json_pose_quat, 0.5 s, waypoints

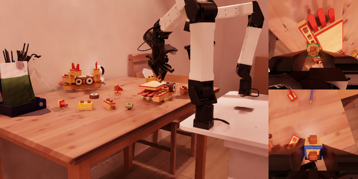R 285 -258 204, 34 -26 -90, -34 -93 14, 31. L 303 77 136, 18 -46 -87, 90 -28 33, 31. Camera -296 1139 334, 56 -80 -21, -82 -58 0
{"right": {"position": [0.285, -0.258, 0.204], "rotation": [0.104, 0.963, -0.158, 0.192], "gripper": 0.031}, "left": {"position": [0.303, 0.077, 0.136], "rotation": [0.249, 0.797, 0.547, -0.058], "gripper": 0.031}}

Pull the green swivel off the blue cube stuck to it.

{"right": {"position": [0.301, -0.300, 0.217], "rotation": [-0.118, 0.887, -0.358, 0.265], "gripper": 0.019}, "left": {"position": [0.308, 0.142, 0.100], "rotation": [0.104, 0.901, 0.397, 0.140], "gripper": 0.018}}
